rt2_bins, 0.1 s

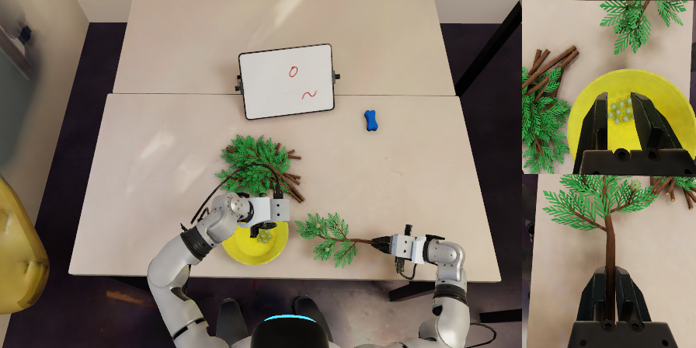R 283 -228 71, 26 79 -56, 96 -13 25, 9. L 322 31 128, 15 -52 -84, -99 -6 -14, 22. Camera 59 41 1008, 40 3 -92, 3 -100 -1

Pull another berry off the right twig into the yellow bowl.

0 128 128 128 128 128 128 255 127 118 129 128 127 128 183
